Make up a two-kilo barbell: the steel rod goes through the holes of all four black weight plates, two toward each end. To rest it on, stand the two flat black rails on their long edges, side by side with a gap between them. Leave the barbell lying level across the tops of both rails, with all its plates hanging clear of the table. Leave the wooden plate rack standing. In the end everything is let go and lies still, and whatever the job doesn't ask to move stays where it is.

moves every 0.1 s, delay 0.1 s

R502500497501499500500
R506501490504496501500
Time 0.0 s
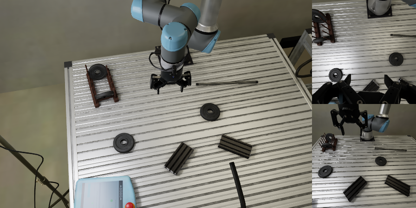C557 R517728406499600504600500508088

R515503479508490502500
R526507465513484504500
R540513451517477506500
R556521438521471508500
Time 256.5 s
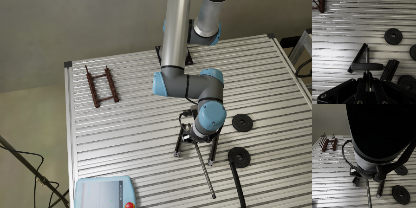C557 R541755367496598520599500516011

R507500507501534500490
R507501507501534500490
R507501507501534500490
R507501507501534499490
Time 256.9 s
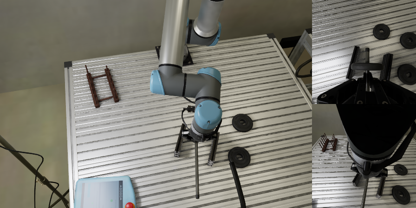C557 R542755369502598520599500487011

R507501506500534499490
R507500506500534500490
R507500506500534500490
R507500506500534500490
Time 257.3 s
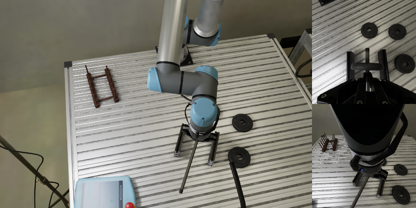C557 R544755370508598519592500460011

R507500506500534500490
R507501506500533500490
R507501505501532499490
R506501504501525499490
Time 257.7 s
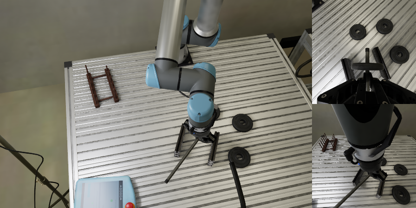C557 R545755371513598516577500436011

R505501504501524499490
R505500504500524500490
R504500504500521500490
R504500504500522500490
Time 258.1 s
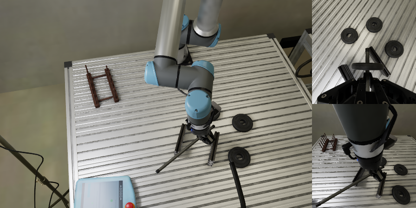C557 R547755372516598513561500421011

R504501504500522500490
R504501504501522500490
R504501503501523500490
R504501503501524500490
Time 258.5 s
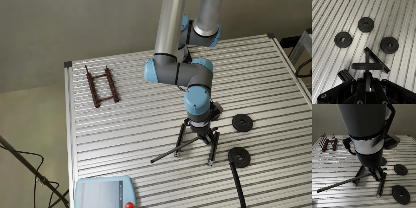C557 R548755372518598509546500411011

R503501503500522500490
R503501503500524499490
R503501503500526499490
R503501503500522499490
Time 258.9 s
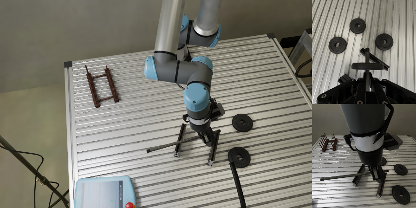C557 R548755373520598506528500404011

R503501503500524500490
R503500503500526500490
R503500502500529500490
R502500502500531500490
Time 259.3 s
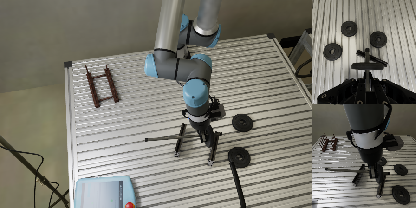C557 R549755373521598501507500400011

R502501502501533500490
R501501502501533499490
R501501501501525499490
R501501501500517499490
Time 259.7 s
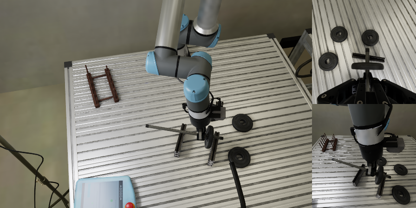C557 R549755373520598496481500402011

R501501501500510500490
R501501501500505500490
hold
hold
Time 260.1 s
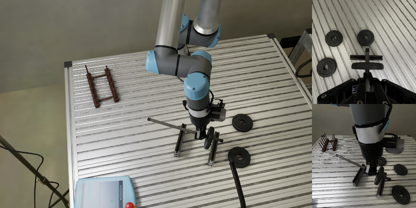C557 R549755373520598494470500405011

hold
hold
hold
hold
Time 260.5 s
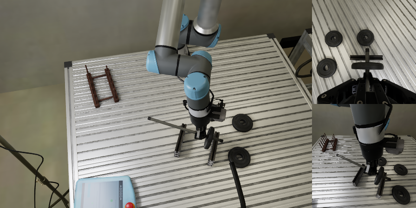C557 R549755373520598494469500405011

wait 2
R500506500500500499490
R501512500499500497490
R502515499499500496490
R502520499499500495490
R502522499499500495490
R502521499499500496490
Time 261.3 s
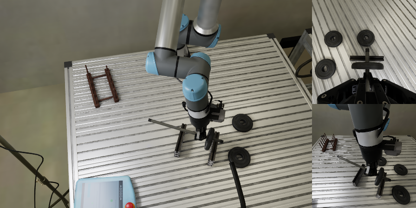C557 R550758373522597493469500405011

R502522499499501495490
R502523499499501495490
R502520499499501495490
R501519499499500496490
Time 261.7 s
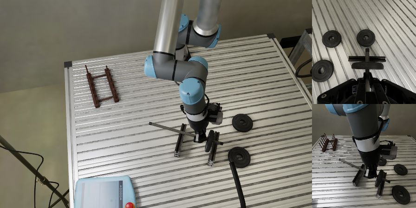C557 R551763373526596492469500405011

R501517499499500496490
R500515499499500497490
R500513499
R500511500
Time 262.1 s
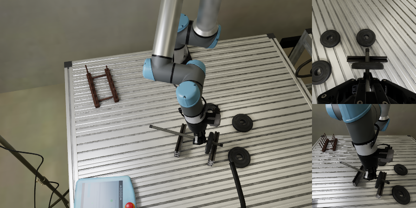C557 R551767373529595491469500405011

R499509500
R499507500
R499505500
R499504500
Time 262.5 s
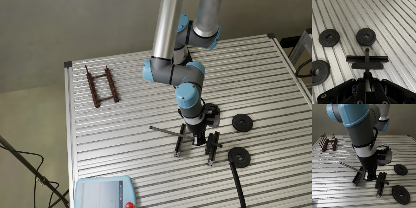C557 R551769373530595490469500405011

R499503500
R500502500500501500529
R500501500500501500529
R500500500500500500529
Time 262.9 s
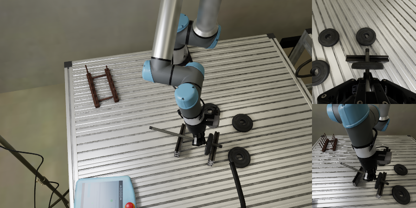C557 R551770373530595490469500405011

R500500500500500500529
R500500500500500500516
hold
hold
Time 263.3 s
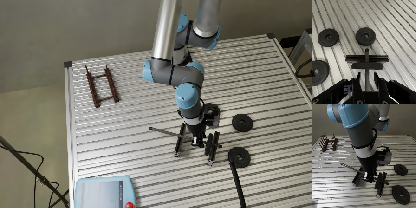C557 R551770373530595490469500405040

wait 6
R500493500
R500486500
R500469500
R500453499
R506448498500492504540
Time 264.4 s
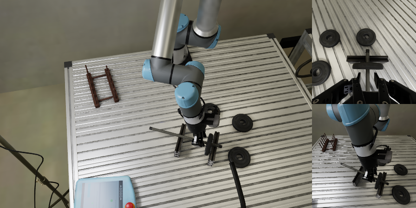C557 R551767373530595491469500405040

R513448497499485507540
R513461497499485507540
R511473498499488505540
R507484498499493503531
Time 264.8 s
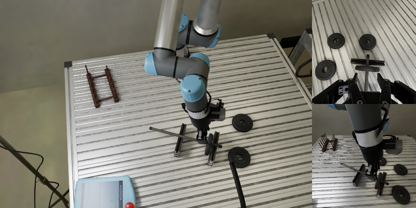C557 R553756373527596493477499403064

R504490499500496502515
R502494499500498501508
R501496499500499501507
R500497499
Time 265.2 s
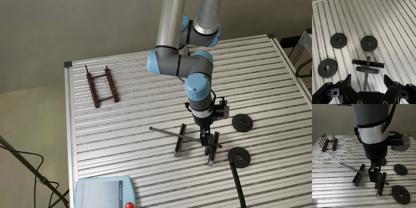C557 R554753373525597494481499402087

R500498499
hold
hold
hold
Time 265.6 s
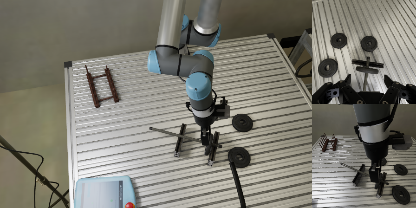C557 R554753372525597494482499402087

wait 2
R507505497500496501500
R528517490500487506500
R558534481500474512500
R590551476500462517500
R615564476499454521500
R596553482499463517500
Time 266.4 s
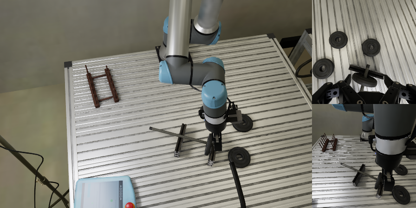C557 R566759368518598498500498400087

R597553488499464516500
R579543494499472513500
R557531497499480509500
R536521499499487506500
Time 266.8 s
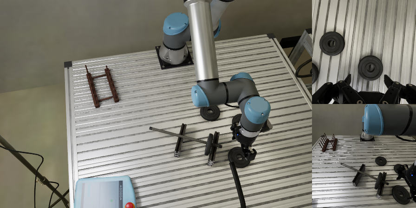C557 R589771364504600501530499405087

R520512500499493503500
R510507500500496502500
R504504500
R502503500
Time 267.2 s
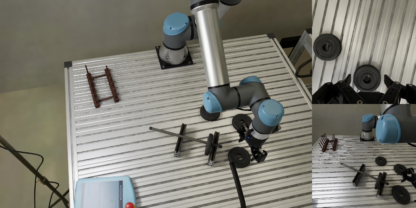C557 R596775364500600500537500407087

R501502501
hold
hold
hold
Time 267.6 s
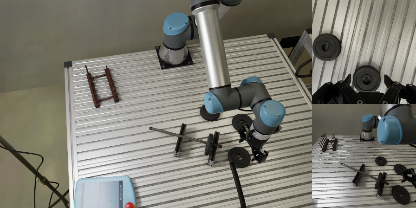C557 R596776364499600500539501408087

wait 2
R501505500
R504510501
R506514502
R507518503
R508521504
R508520504
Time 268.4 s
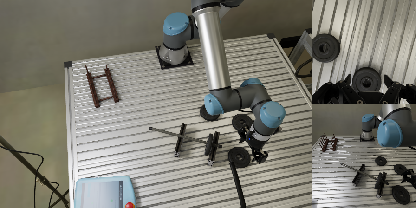C557 R597778364500600500538501408087

R506522503
R505523502
R503518501
R501516500
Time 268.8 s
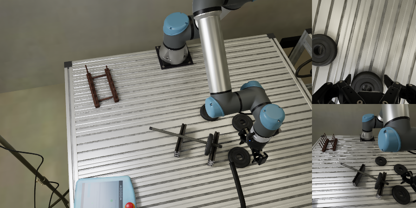C557 R599783365500600500538501408087

R499513500
R497510499
R496507499
R495505499
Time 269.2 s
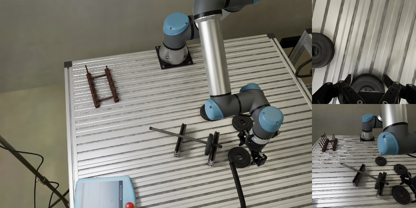C557 R599786365500600500538501408087

R495503498
R496502499
R497502499
R497501499
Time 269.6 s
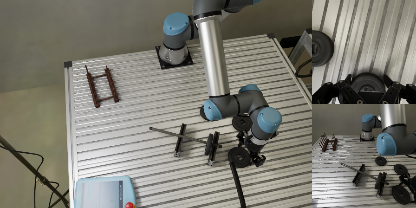C557 R598787364500600500538501408087

R498501500
R499501500500500499489
R499501500500500499488
R500501500500500500489
